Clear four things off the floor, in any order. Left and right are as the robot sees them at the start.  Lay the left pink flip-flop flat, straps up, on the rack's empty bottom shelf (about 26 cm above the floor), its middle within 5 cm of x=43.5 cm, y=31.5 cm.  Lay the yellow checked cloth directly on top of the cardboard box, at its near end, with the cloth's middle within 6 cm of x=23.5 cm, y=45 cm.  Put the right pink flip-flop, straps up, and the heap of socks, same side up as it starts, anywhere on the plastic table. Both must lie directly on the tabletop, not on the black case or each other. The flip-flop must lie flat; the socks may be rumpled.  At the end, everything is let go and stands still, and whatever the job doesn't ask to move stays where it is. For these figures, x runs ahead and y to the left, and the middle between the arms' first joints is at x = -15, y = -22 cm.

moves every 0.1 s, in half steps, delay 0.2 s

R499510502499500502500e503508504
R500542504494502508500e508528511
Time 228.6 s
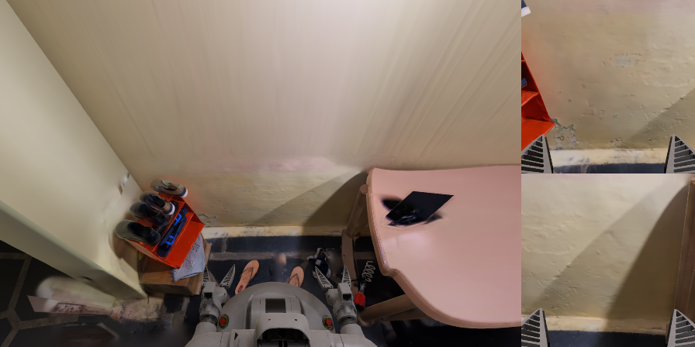C549 R570776352499538592600499502119e551723192 L443775355502536593600499498119e457724193

R500584513488506516500e517556524
R500620522483508523500e525582541
R493642532479506525500e532600558
R488656543475504528500e539610576
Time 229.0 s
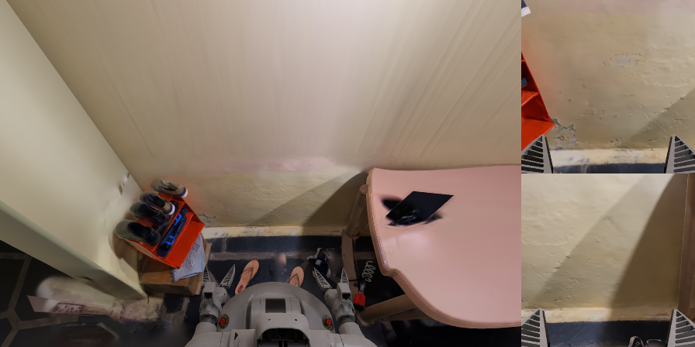C549 R570784353498542591600505500119e552728194 L443775355502536593600499498119e457724193

R482658551473504529500e543614596
R480648561471502528500e544610612
R479628567472498526500e546600626
R479602572474496523500e545586632
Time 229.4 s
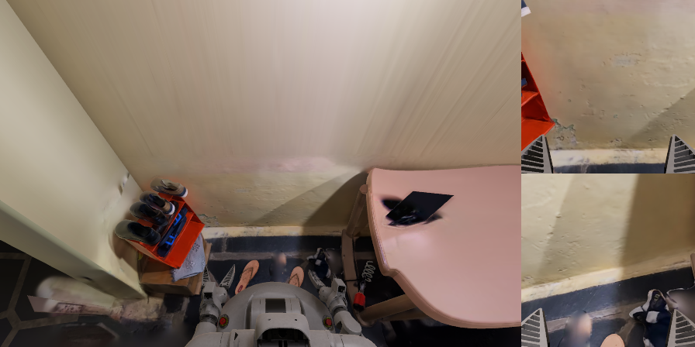C549 R567816359492557582597525493119e559748208 L443775355502536593600499498119e457724193

R481574573476496522500e542568631
R485546568480494519500e536552624
R491526560484494515500e531536608
R493510548490496511500e525522583
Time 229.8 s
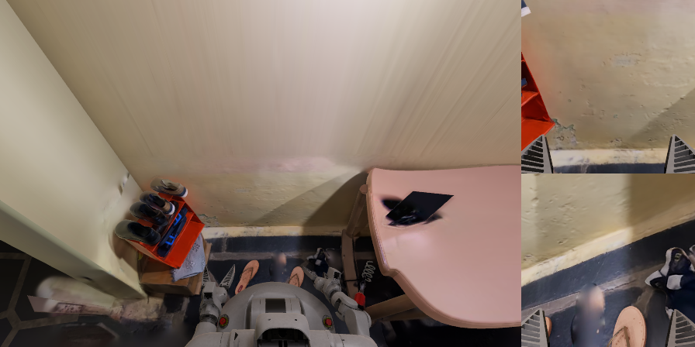C549 R561840372477570568590542487119e568766234 L443775355502536593600499498119e457724193

R496500531495498506500e516512550
R499498515e508504524
R502500505
hold
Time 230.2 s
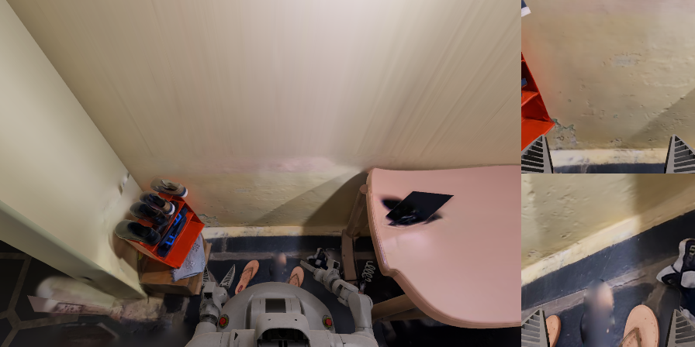C549 R560842379471572562587547486119e573770248 L443775355502536593600499498119e457724193

hold
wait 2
R506510505498502499500e497502510
R525540512491510496500e481508531
R544580519480520491500e462514557
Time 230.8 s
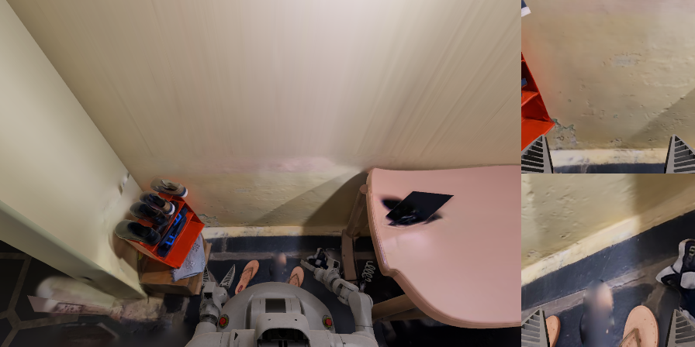C549 R560843380471573562587547486119e572771250 L443775355502536593600499498119e457724193

R542610518471526491500e443514586
R520622514465526490500e429510606
R482620505460520490500e421500620
R440602500458512491500e417486627
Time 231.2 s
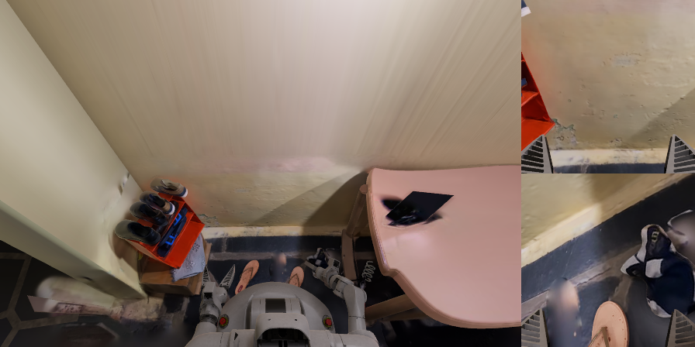C549 R570861381485584553587537466119e565772261 L443775355502536593600499498119e457724193

R410576494458504491500e420472626
R394544494462494491500e425462615
R396516495469488492500e436458598
R412498498477488493500e449460573
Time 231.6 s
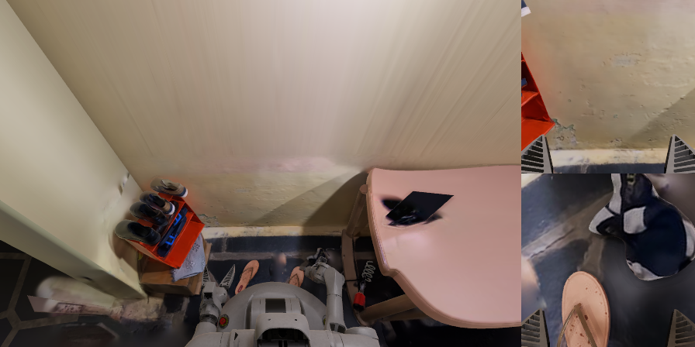C549 R563880378495596529585519451119e551770281 L443775355502536593600499498119e457724193

R444492502487490494500e468472544
R476492504495494497500e486488520
R493496501
hold
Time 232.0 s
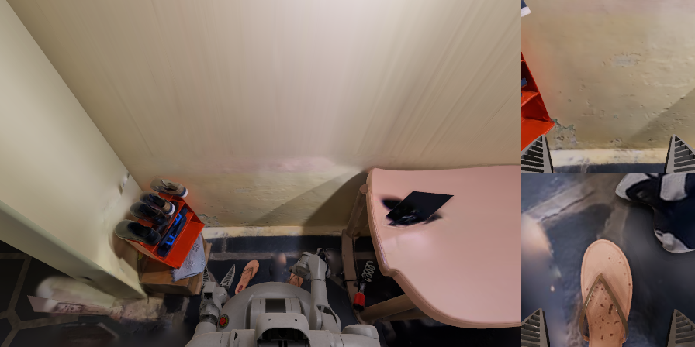C549 R546882377499599512589506456119e541764296 L443775355502536593600499498119e457724193

hold
hold
R498508499500502500500e497498501
R497528496499504497500e497494510
R498554495497508496500e495490520
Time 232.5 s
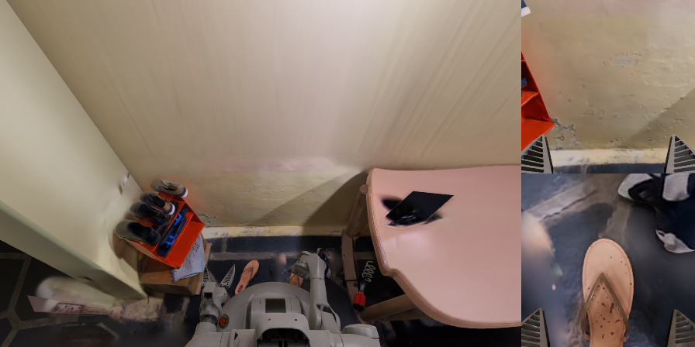C549 R546882377499599511590506456119e541763297 L443775355502536593600499498119e457724193

R493570492498508495500e494484531
R489572495501506494500e493480534
R483568494503502495500e494480535
R480556495503498495500e495480533
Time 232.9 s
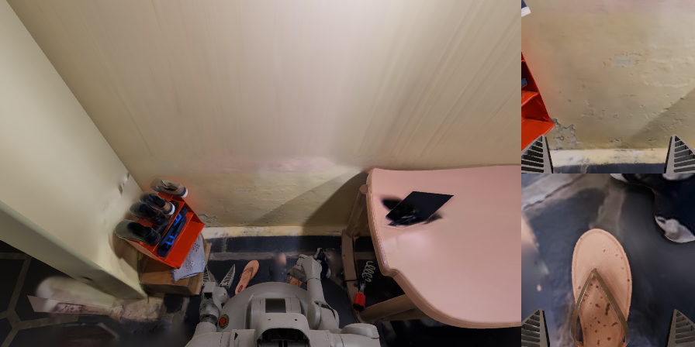C549 R546891375502600509588502453119e540761300 L443775355502536593600499498119e457724193

R481542498504496495500e496482527
R489522504504496495500e497488516
R493508505e497496505
R498500508
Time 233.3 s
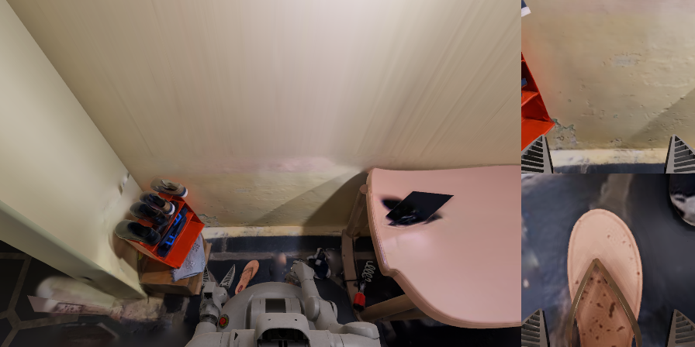C549 R543903372506599510589500453119e539758306 L443775355502536593600499498119e457724193

R506500505
R505500504
R503500504
hold
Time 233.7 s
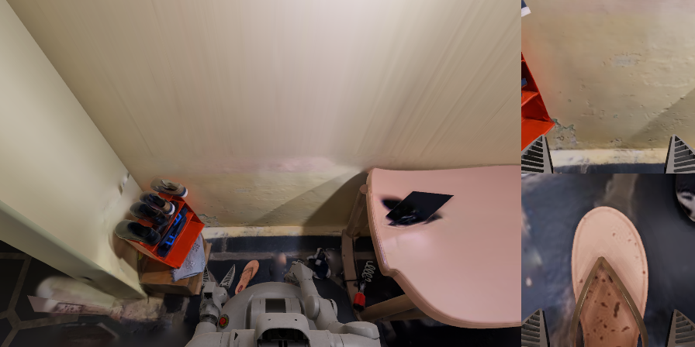C549 R541904373506599511589499454119e539757307 L443775355502536593600499498119e457724193

hold
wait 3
R500500500500500500460
R500500500500500500460
R500500500500500500460
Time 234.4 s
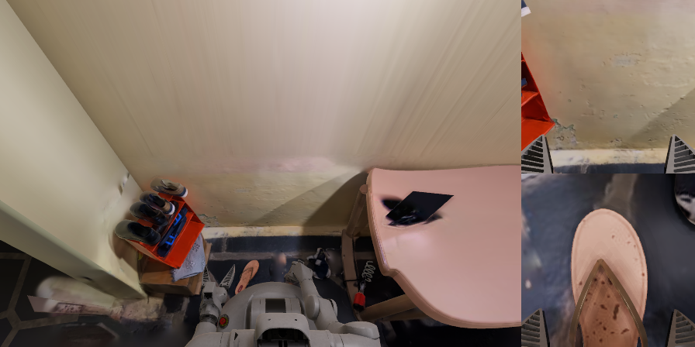C549 R542904373507599512589499454119e539757307 L443775355502536593600499498119e457724193

R500500500500500500460
R500500500502500501460
R500500500502500501460
R498502495499500502473
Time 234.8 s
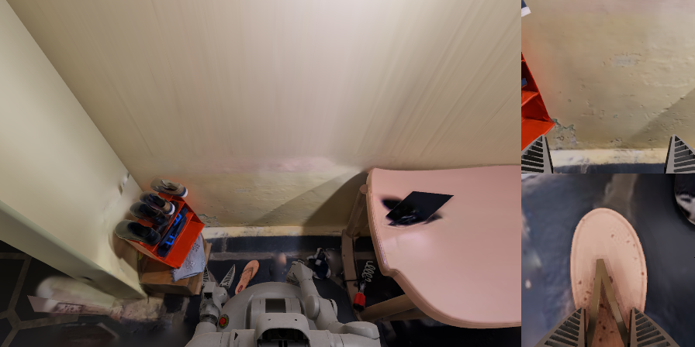C549 R542904374507599512589500454035e539757307 L443775355502536593600499498119e457724193

R496502494497498501489
R497500496499498502490
R499498502500500500490
R500500500500500500490
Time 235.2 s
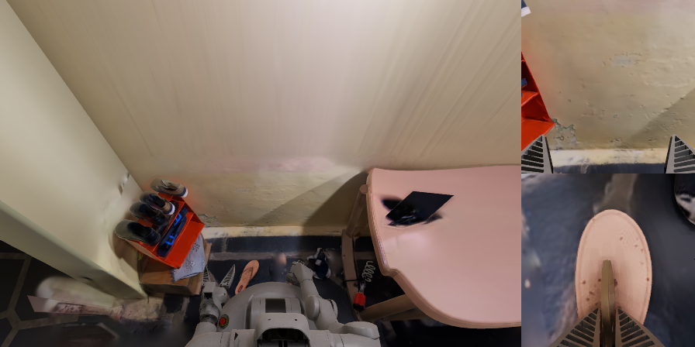C549 R542904373506599512589500454011e539757307 L443775355502536593600499498119e457724193

hold
hold
hold
hold
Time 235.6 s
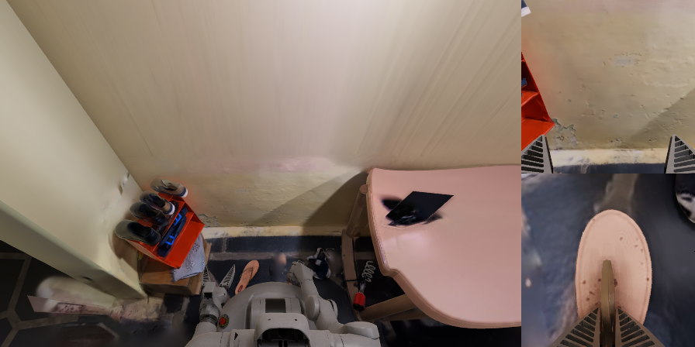C549 R542904373506599512589500454011e540757307 L443775355502536593600499498119e457724193

R504478529500498496490e497486521
R514428587501492485490e494454564
R522382635504488478490e493422594
R519384627505490480490e493426581
R497436567503494493490e498460541
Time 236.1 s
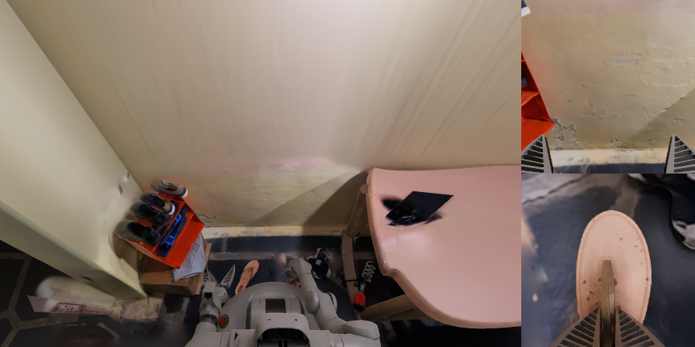C549 R545896382513599511590493457011e539753313 L443775355502536593600499498119e457724193

R501480521
hold
R497502496
R501504494
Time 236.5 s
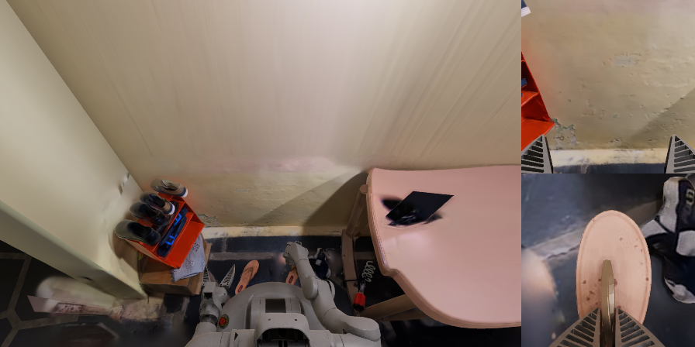C549 R546885395518597514591489460011e538745321 L443775355502536593600499498119e457724193

R500504496
R500504496
hold
R503498504
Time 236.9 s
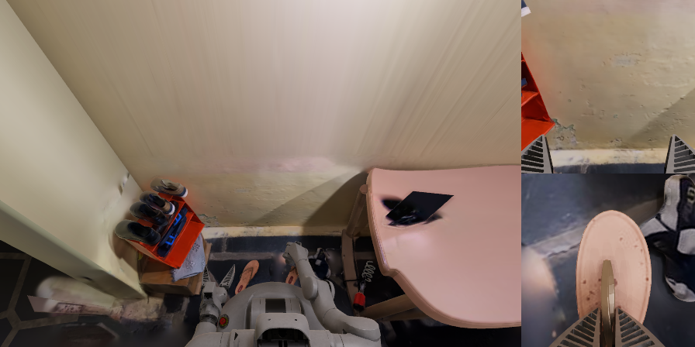C549 R545885394518597514591489461011e538745321 L443775355502536593600499498119e457724193

R503498504
hold
hold
hold
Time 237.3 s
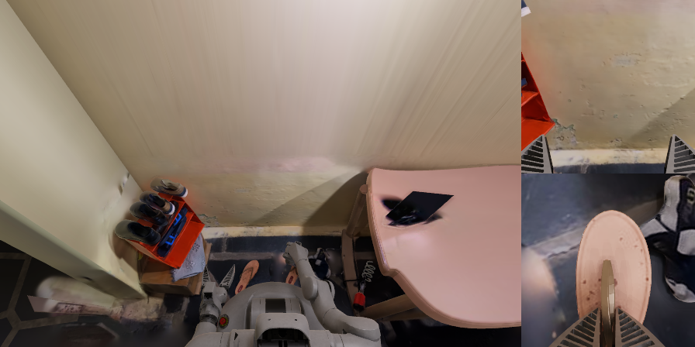C549 R546885394518597514591489460011e538745321 L443775355502536593600499498119e457724193

R502500501e504492511
R512494508501502498490e507488514
R514482527e507486517
R525470541505504498490e512484521
R553464547505506494490e515480525
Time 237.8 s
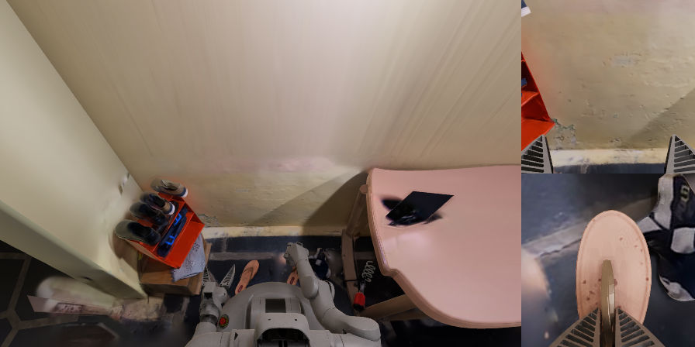C549 R547885394518597513591488460011e538744323 L443775355502536593600499498119e457724193

R545458550506506496490e516476527
R558454554504508495490e520472532
R557448556504508495490e524468534
R584446551504510491490e524464534
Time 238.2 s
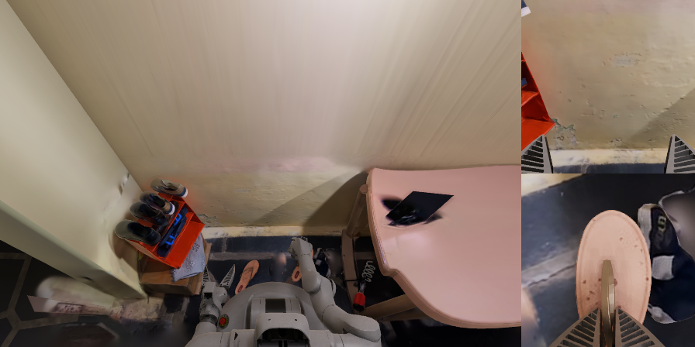C549 R556879402522596515589487456011e541740327 L443775355502536593600499498119e457724193

R580442547503510493490e518462531
R563442545504508497490e518458531
R563442539502508496490e520456532
R554442530501510498490e521456530
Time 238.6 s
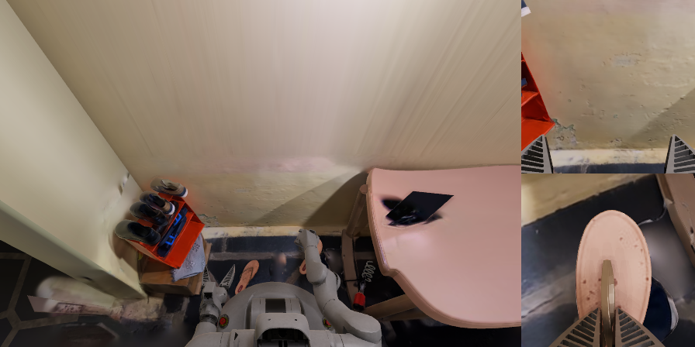C549 R572870409528595515585483450011e546734333 L443775355502536593600499498119e457724193

R553446519497508496490e522454528
R536450513496506500490e523454526
R531454504495506502490e524454525
R521458497494504504490e518454522
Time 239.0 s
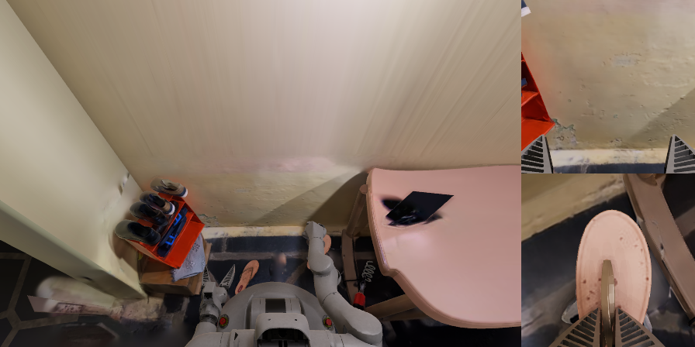C549 R583862411530595511581480445011e550726339 L443775355502536593600499498119e457724193

R501458498494502504490e515456520
R487460494491500505490e516458517
R475462492490498506490e517460515
R470466484489496508490e514462513
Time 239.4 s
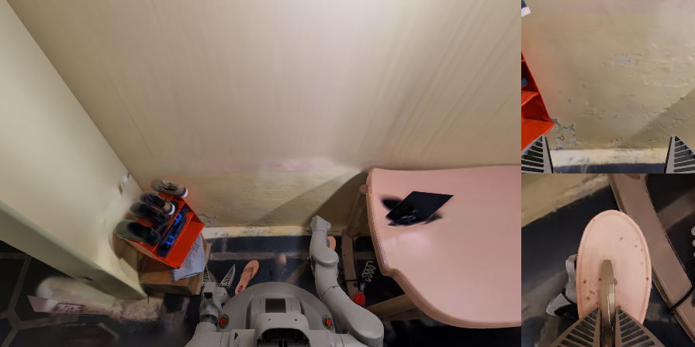C549 R587856407529596503580478445011e555719343 L443775355502536593600499498119e457724193

R460468486491494509490e507462512
R449464491491492509490e506462512
R441462494491490509490e505466509
R441464489491486509490e501468507
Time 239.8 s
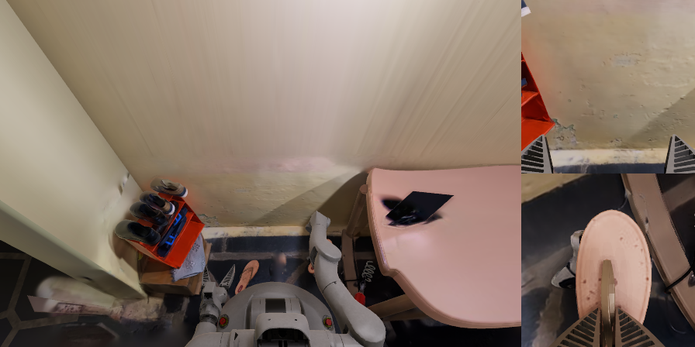C549 R580852401524597496583477449011e557712345 L443775355502536593600499498119e457724193

R440464491493486510490e499468506
R437462497495488511490e497470505
R441462498494488508490e497476505
R446466497495488506490e496480503
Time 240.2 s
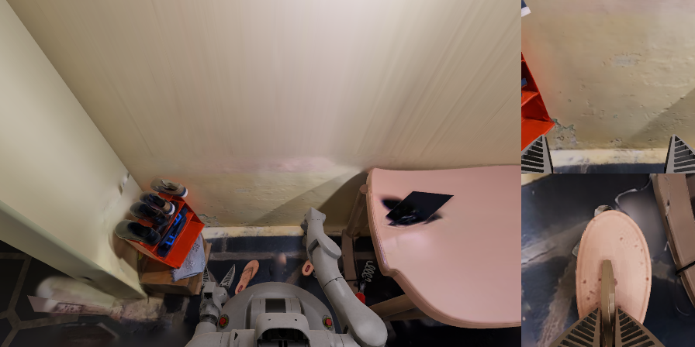C549 R567847397518598491589480459011e558707346 L443775355502536593600499498119e457724193

R447472495497486507490e495480502
R457472502499488506490e495480502
R469472510500492504490e496484503
R478478509e497492501
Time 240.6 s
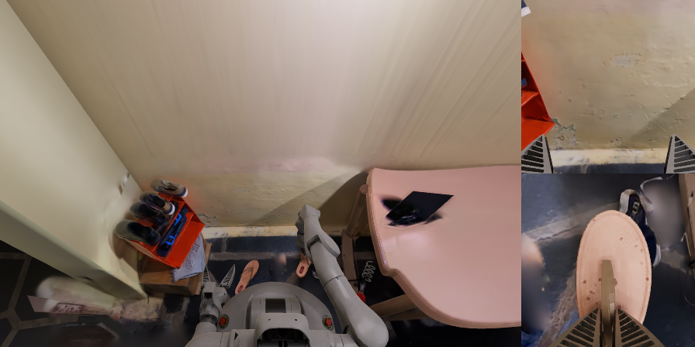C549 R556843394514598488593483468011e557704347 L443775355502536593600499498119e457724193

R486486502499498502490e497496501
R496492505e498498499
R501494503
R497500496
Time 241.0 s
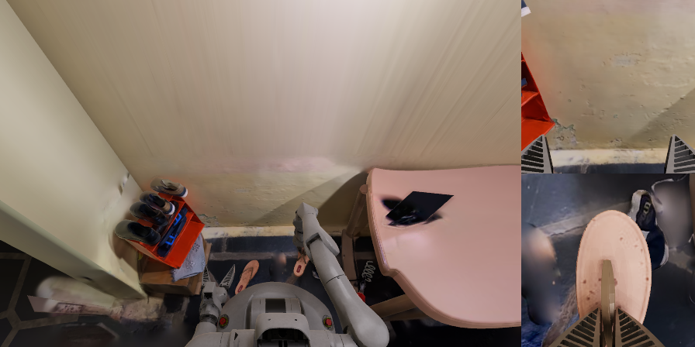C549 R552840395512599488594485471011e556702347 L443775355502536593600499498119e457724193

hold
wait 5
R507478508500512504490
R512454517499522511490
R521422530501532512490
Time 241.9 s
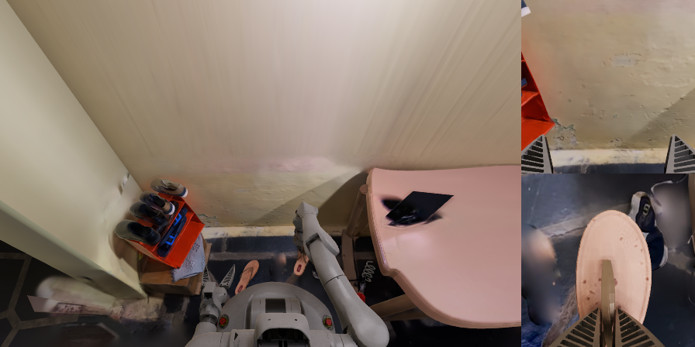C549 R552839395511599488594485470011e557700347 L443775355502536593600499498119e457724193

R523406535502538514490
R523390535503540512490e545412499
R523384531504540511490
R527374533505540507490
